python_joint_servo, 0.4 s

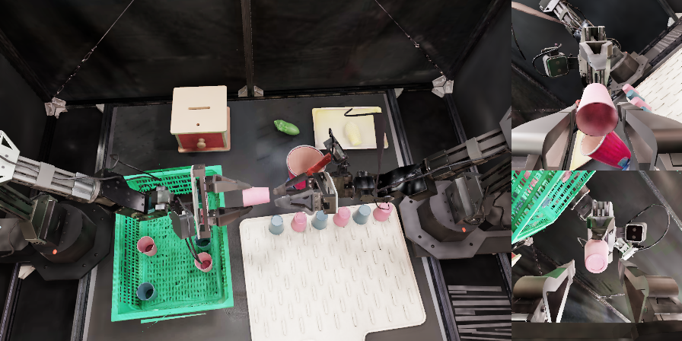R joints 0 -9 60 0 -51 46, 3 -48 225, 0 100 0, -70 1 71, 52. L joints -3 -4 54 -5 -49 47, 3 19 228, 4 -100 -4, -70 0 -72, 39. Camera -305 1 968, 45 0 -90, -5 -100 -2
right.servo_j([0.002, -0.158, 1.050, 0.000, -0.883, 0.803])
right.gripper.move(0.052)
left.servo_j([-0.048, -0.068, 0.946, -0.090, -0.863, 0.819])
left.gripper.move(0.039)

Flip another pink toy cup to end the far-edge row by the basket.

right.servo_j([-0.002, -0.073, 0.955, 0.002, -0.875, 0.803])
right.gripper.move(0.044)
left.gripper.move(0.028)
